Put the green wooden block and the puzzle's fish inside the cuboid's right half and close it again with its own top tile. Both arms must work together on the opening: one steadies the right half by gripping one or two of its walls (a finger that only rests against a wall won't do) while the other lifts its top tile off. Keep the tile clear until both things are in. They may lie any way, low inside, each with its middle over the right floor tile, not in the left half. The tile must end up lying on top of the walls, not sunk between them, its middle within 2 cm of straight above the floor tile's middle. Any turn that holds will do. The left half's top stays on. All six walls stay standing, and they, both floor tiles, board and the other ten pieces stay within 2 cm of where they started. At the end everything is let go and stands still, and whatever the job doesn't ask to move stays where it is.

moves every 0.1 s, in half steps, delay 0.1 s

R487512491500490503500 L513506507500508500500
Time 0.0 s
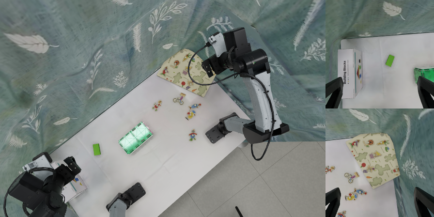C580 R550698338475588540585500553098 L402693237470586541582502557098

R475524480501482508500 L528512513500514500500
R457536464503470512500 L548520522500526500500
R442534451506458519500 L560518529503534502500
R450522456505464516500 L548510525505528504500
R450526456504462518500 L552512528504530501495
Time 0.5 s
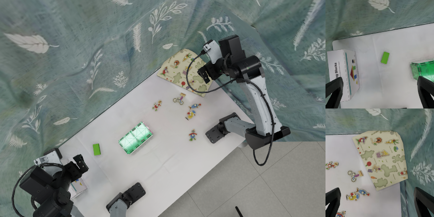C580 R545707333465587535577505564098 L410697240476587543589502545098

R444532455506458519500 L557516531504534501495
R452524458504462515500 L550514526504530501500
R448526455504460518500 L553514526504532501500
R442530453506458519500 L559516531504534501500
R453526456503462517500 L551514525506530499500
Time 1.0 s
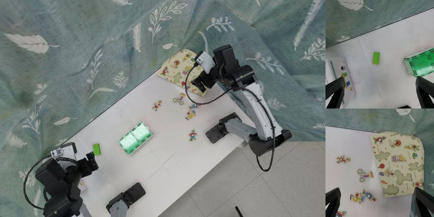C580 R537715327453584528563509577098 L418701244484587546596502530094

R450526454504460518500 L553516526506530499495
R445530453506458522500 L559518528506534499495
R454524454504462518500 L554514524506530499500
R454526452502460518500 L554518524504532498500
R446528451505458521500 L560520529506534499500
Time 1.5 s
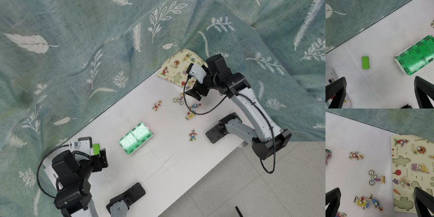C580 R528724320441579517544513589098 L428706249493587548599502511090

R454524454503462517500 L552516523504530498500
R452526450502460518500 L555518523504532498495
R446528451505458521500 L559520528504534498495
R455526453502464518500 L552520523504530498500
R455530450500462517500 L555524523502532497500
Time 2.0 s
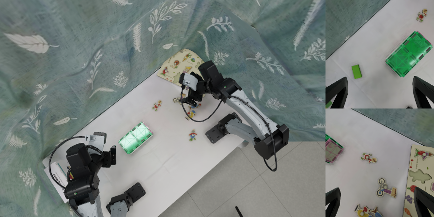C580 R519733312431572503520515597098 L439710253504587550599502489085

R449534448500458520500 L559530528502534497500
R458530452499462514500 L552526523500530497500
R459532448498460516500 L555530523500532497500
R449532448502458521500 L560532526502536497500
R459528451500464517500 L554528522501532496500
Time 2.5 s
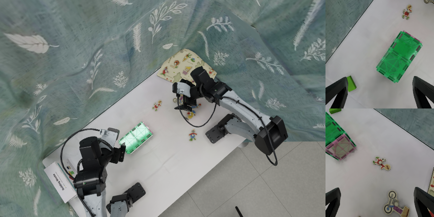C580 R509741306425565489497513599098 L449716258513586549595503470085

R460530446497462515500 L555532520498532496500
R451530445500458517500 L558534525500536497500
R460526449499464514500 L552530520501532496500
R461530445498462516500 L553536519500534497500
R454530444500458520500 L556538521502536497500
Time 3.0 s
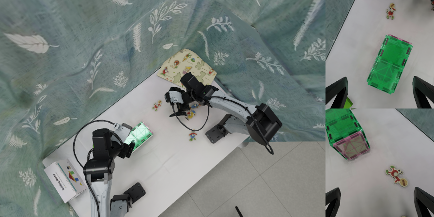C580 R502749298425561475478512597098 L457721262521587544589502454085

R463526449497464515500 L550534516501532496500
R464528444497462515500 L549542514498534496500
R454524444500458520500 L553544516501536496500
R462522447498462516500 L548542512501532496500
R462514453498466516500 L538544505498530496500
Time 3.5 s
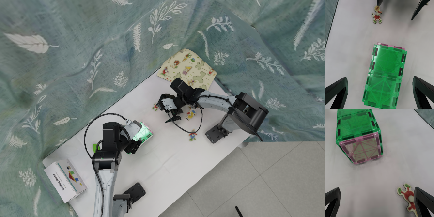C580 R493759288429555457454510588098 L466730266530587539577501436085

R457500464502468521500 L531538505501528496500
R455500467502470518500 L529538504501528496500
R456494473502472518500 L526534502501526496500
R464484481502478518500 L524522500501520496500
R467482484503484517500 L520520500501514496500
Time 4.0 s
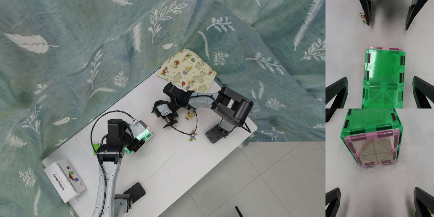C580 R489764283433552447443509581098 L468736267534587534569501428085

R467482484501488516500 L517518500502510494500
R467486484501490513500 L516520499499508494500
R469488485499492509500 L514520498499508494500
R471488486499492509500 L514520498499506494500
R469488488497494508500 L514520498499506494500
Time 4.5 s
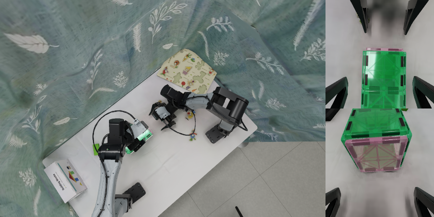C580 R485765280434550445438504578098 L469740267536587534567501426085

R471486489497494508500 L513516499499506494500
R476484492498496506500 L513512499501506496500
R478482496498496506500 L511508498501504496500
R478480499498498506500 L511506498501504496500
R478480499500498507500 L511504498501504496500
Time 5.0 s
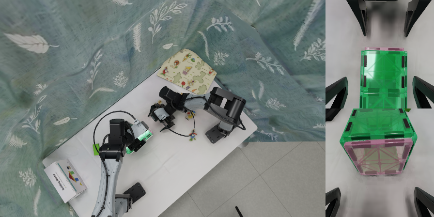C580 R484766279434550444437505578098 L469741267536587533567501425085

R480482498498496506500 L513502499501504496500
R485486497498496506500 L511502498501504496500
R492492497 L508500499
R498496496 L506502499
R500496497
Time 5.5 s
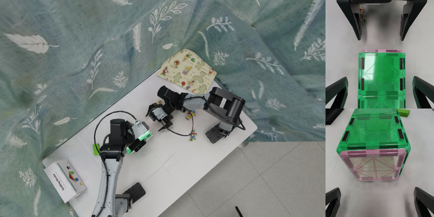C580 R482764279433548443436503577098 L470742266538586533565500424085

hold
hold
hold
hold
R492500494 L503516500
R487502488 L506528499499502502500
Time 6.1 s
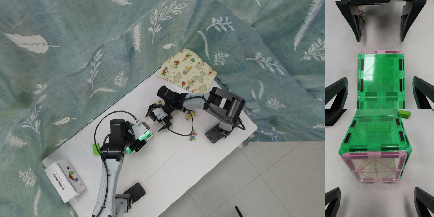C580 R482763278433547442436503576098 L471742267539586534565500424085

R486504485 L507530497
R488508489 L504528498
R489510495501504496500 L502522501
R490512497502506494500 L500522500
R490510500502506494500 L498518499
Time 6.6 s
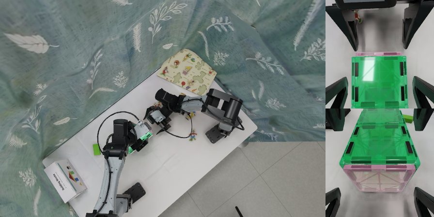C580 R479763275434546440434503575098 L472748267539586533564500423085

R489510502502506497500 L497516498
R487510501502506497500 L497516500
R488512499502504497500 L497518500
R493510500502504497500 L496516499
R496508505502504497500 L496510499
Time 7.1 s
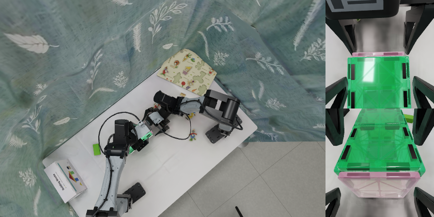C580 R477764273434546441434503575098 L472750266539586533563500423085

R498506506502506497500 L496504499
R497506508502504497500 L496504499
R498506506502504497500 L496504499
R500506507502504497500 L496504499
R501508506 L496504499
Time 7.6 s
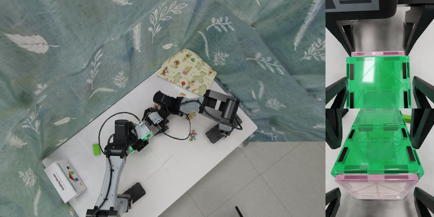C580 R476764273434546441435503576098 L472751266539586533563500423085

R502506504502502497495 L496504499497498500495
R502506501501502498495 L496504499497498500495
R502502501501502498490 L497504500497498500490
R502502501500500500490 L498504499497498500490
R501500498500500500490 L498502499497498500490
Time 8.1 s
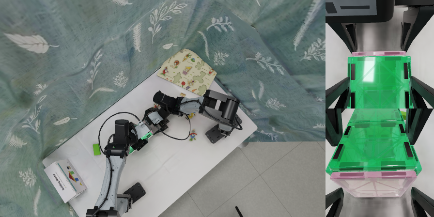C580 R476765274433548443436503577085 L472751267539586533564501423077

R501500498500500500490 L498502499497498500490
R501500498500500500490 L498502499497500500495
R501500498500500500491 L498502499498500499495
R501500498500500500492 L498502499498500499495
R501500498500500500495 L500502500498500499505
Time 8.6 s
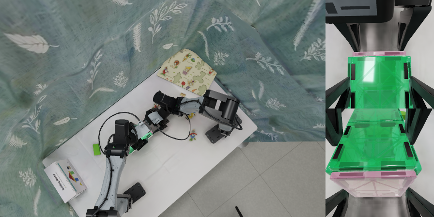C580 R476765274433548443436503577077 L472751267539586533564501423076

R501500498500500500495
R501500498500500500505
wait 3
L500480503508500499500
L501458508516500499500
L501440508521500498500
L501422513527500497500
L482412512524492498500
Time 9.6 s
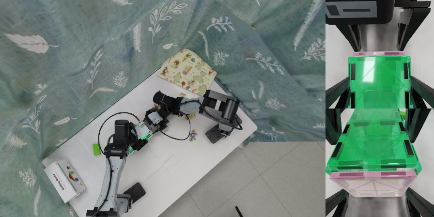C580 R476764274433548443436503577077 L472748267539585535564503423076

L463412507518486498500
L435422517517478497500
L420428529518474498500
L417438529516474499500
L420452529516476499500
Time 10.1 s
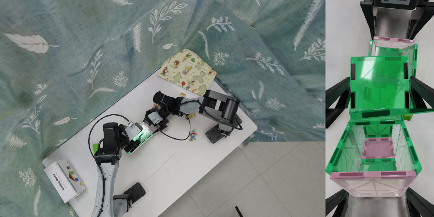C580 R476765274433548443436503577077 L460743266533586539575501434076

L419464533516478499500
L419476533514478501500
L423488535512480501500
L423494538513480502500
L422496540513480502500
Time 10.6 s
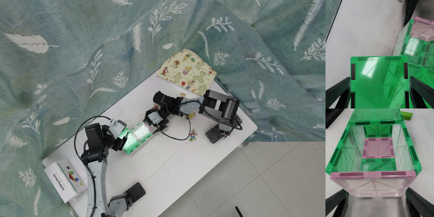C580 R476765274433548443436503577077 L445746268526587542586499449076

L425504539513478502500
L427512536512476504500
L429518533510476503500
L435532522506474502500
L439546515503472502500
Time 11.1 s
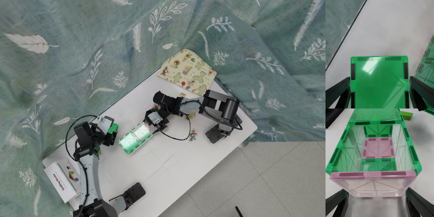C580 R476765274433548443436503577077 L431753274519586547593500463076

L449552510502472501500
L458554504499474502500
L464552501500476503500
L476538502503482502500
L483528503503490502500
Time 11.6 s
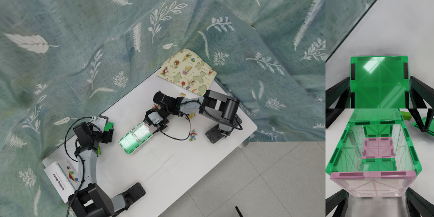C580 R476765274433548443436503577077 L423768275511588547598499480076

R502500501498500499523 L486518505505494504500
R502500501500500500523 L488514506508496503500
R499498502499500502513 L490508503505498504500
R495494504 L492506497
R513484517 L494504495502498501515
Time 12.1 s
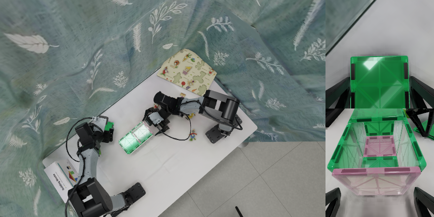C580 R477765274434548443436504577098 L422771276509587549598500482076

R529474531 L494504495502498501515
R536462536508496499500 L492504497502498501509
R534456532518490498500 L491504496
R533442536531484498495 L490482500506498505500
R528428553542480501495 L487458508514498508500
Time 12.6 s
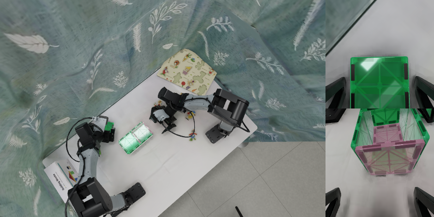C580 R488764276442555440436515576097 L422771276510586549598500482090

R530426564549478504490 L487446511514498508500
R534436566552478503490 L485432514516500509500
R520458554545482506490 L487434518516500509500
R527464554544482500490 L487426515509496509495
R542466555543482492490 L487422511500494507495
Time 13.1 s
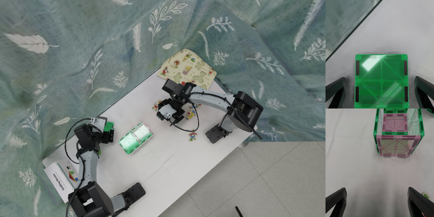C580 R499753282454571446429508570080 L422769275508586550599500483089

R530468551538484495490 L485420521506494509495
R532470555541482498490 L476402520505490511490
R549474555541482491490 L476394500494484508490
R540476551536486491490 L475402507500488510490
R543478553539484491490 L470406503501486513490
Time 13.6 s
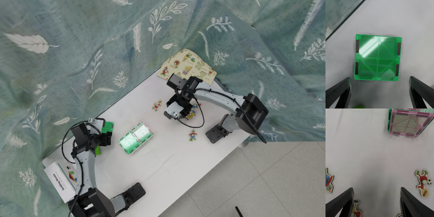C580 R510749288467583455423504564060 L421762269507593536599496490075

R556484553539484487490 L470416481493484510490
R546486548534486490490 L471424486496486509490
R551490549538484488490 L463428486499484512490
R562498550539484484490 L464434471492482511490
R553498543533486485490 L468440477496486512490
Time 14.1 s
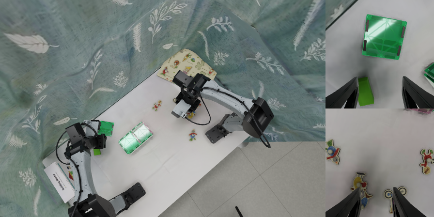C580 R522747295479593471418500557039 L418756260505598519600495502054

R563512539534486480490 L463450476496484512490
R573526533530484475493 L463458469492484511492
R567524531526488477500 L469460475495486511500
R556530528526488477500 L471472486496488512500
R547534524525488479500 L473482493497488510500
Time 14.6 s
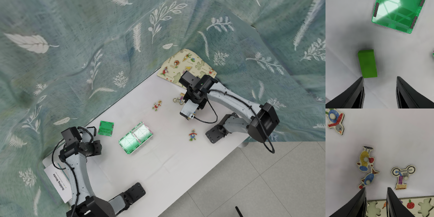C580 R532750299490598484414500552029 L415755251502600506599497511043

R544536522524490480500 L476490492494488508500
R536530521522490484500 L479496492493490507500
R524518518518492488500 L484492498498492506500
R514516515513494492500 L484490505503496507500
R508516513509494494500 L487492508505498506500
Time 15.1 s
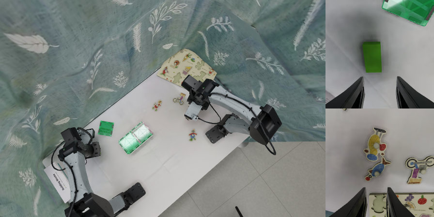C580 R539756301499600494412502548029 L413758248501600499598499517043

R507520507507496493500 L490498507504498505500
R505520506506496495500 L493502507
R505520506505496494500 L493504507
R505520506505496494500 L494506505
R505518506505496494500 L494500505504500505500
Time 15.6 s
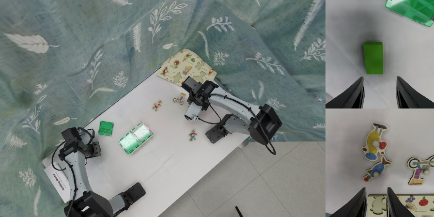C580 R539759302500600497412501547029 L412760248501600498598500519043

R505514504503496492500 L494496505
R505510504502498494500 L493492507505500504500
R504508505504498495500 L494490508505502504500
R504506505504498495500 L494490508506502505500
R504506505504498495500 L494490508506502505500
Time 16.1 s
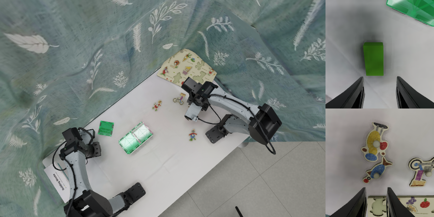C580 R539760302500600497412502547029 L412761247501600498598500519043

R502506504 L494488508505502504500
R502504504 L496488505
L496488505
L496488505
L496490505
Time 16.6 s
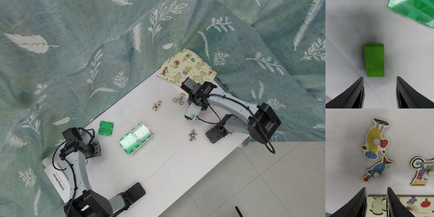C580 R540761303502600499412503547029 L412761248500600498598500519043

L496490505
L498494503
L498496503
L498496503
L498496503
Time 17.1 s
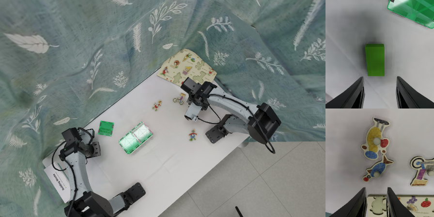C580 R540761303502600499411503546029 L412760248499600500598501518043

L498496503
L498496503
L498498503
L498498503
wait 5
R503520500 L498512499
R506542499 L496522499
R508536496 L497522498
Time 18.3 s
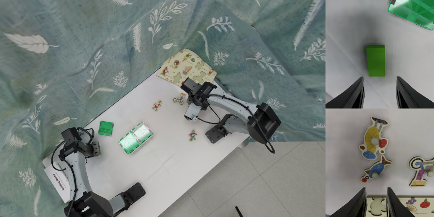C580 R539764303501600500411501546029 L411760249498600502598502519043

R510532497 L499534492
R504528501 L502546487
R506524499 L506546482494500495500
R506522499 L512552477490500493500
R500520503 L512550479490500493500
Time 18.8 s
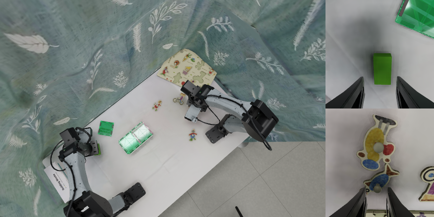C580 R540770302502600499411502545028 L409762251496600505598503519043

R503518502 L514548481489500492500
R504510501 L515548479489500492500
R503504502 L514548481490500493500
L515546479490500493500
L516548477490500493500
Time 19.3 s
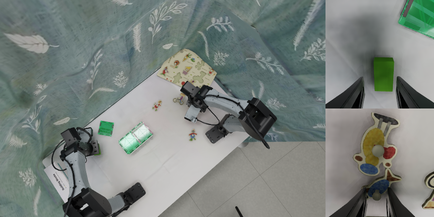C580 R540773302502600499411503545028 L408765251496600505598503519043

L515548479490500493500
L516546477489500492500
L516540477489500492500
L516536477490500493500
L515532479490500493500
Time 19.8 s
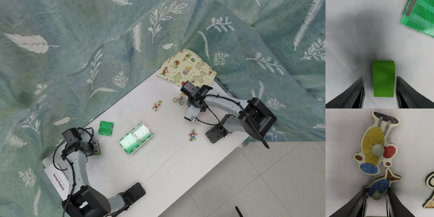C580 R540773303502600499411503546028 L408767251496600505598503519043

L516532477490500493500
L515532479490500493500
L515532479490500493500
R498500499500502500495 L513524482492500494495
R498500499500502500495 L507514490497500498495
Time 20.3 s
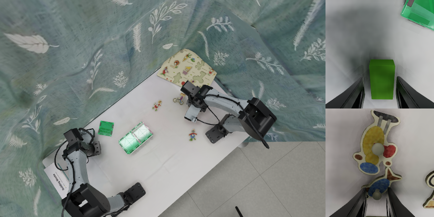C580 R541773303502600499411503546026 L410771249499600501598501519041

R498498499500502500490 L502506497498500499490
R498498499500502500490 L501502498500500500490
R498498499500502500490 L500500500500500500490
R500498500500502500493 L500500500500500500490
R500498500500502500494 L500500500500500500490
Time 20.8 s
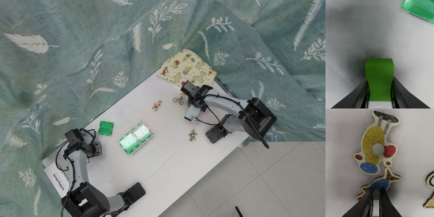C580 R541773303503600498411503546011 L410771248499600500598501519029

R500498500500502500495 L500500500500500500495
R500498500500502500495 L500500500500500500495
R499500502500500500495 L500500500500500500495
R499500502500500500505 L500500500500500500505
hold
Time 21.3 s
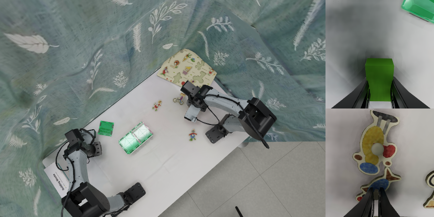C580 R541773303503600498412503547009 L410771248499600500598501519029

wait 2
R490484507507500507500 L495478506506500505500
R482468514514500515500 L492458514513500509500
R480454518516500519500 L490442517516500512500
R483448517516500519500 L490430517518500513500
R486452509509504511500 L505424516511496508500
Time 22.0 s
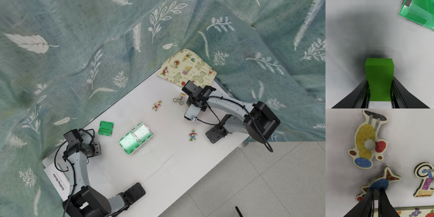C580 R539769304497600504412495547010 L409767250496600505598503519029

R484452508505506506500 L520418517506490505500
R478450506502512504500 L533412529506484505500
R473448503502514504500 L546410543511482505500
R471450499502516504500 L554412544511478505500
R468452497502518501500 L561420542509474504500
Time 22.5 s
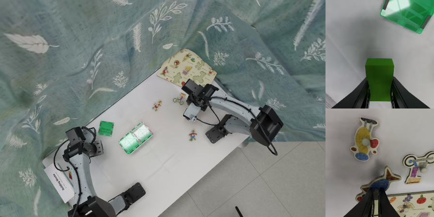C580 R537761304496600504414495551010 L416756250496600503597503523029

R465452494500520500500 L565426540509472504500
R463454493500522500500 L568430539509472504500
R461456492500524500500 L572434537509470504500
R460460491500524500500 L573436538509470504500
R460462491501524498500 L575440537510470503500
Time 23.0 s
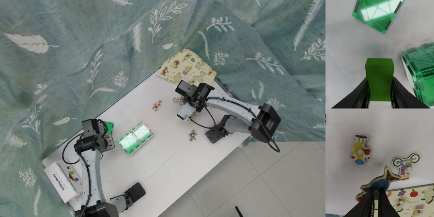C580 R530753301498600501421498562010 L433747256496600500594504535029

R459464488501524498500 L576446538509470501500
R458464487500524500500 L579452535507470500500
R456464486500524500500 L581458534504470501500
R458468487500522500500 L584468534503470500500
R461472486500520500500 L587472533501470498500
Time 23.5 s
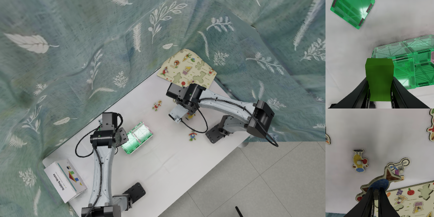C580 R524747298501600499429501570010 L447740261495600501589504545029

R465476487500520500500 L585474532501470498500
R471480489500516500500 L582486530502470497500
R476482492499512502500 L574494527504472498500
R480484493500508503500 L564500521502474497500
R482486494 L553498519502478497500
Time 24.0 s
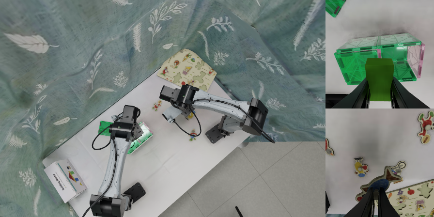C580 R519745296503600498437503577010 L463740265495600498583506556029

R485488494 L546494518504482495500
R489490495 L534496517505488496500
R491490496 L525500516505492496500
R491490496 L519502514507494497500
R491490496 L516506509504496498500
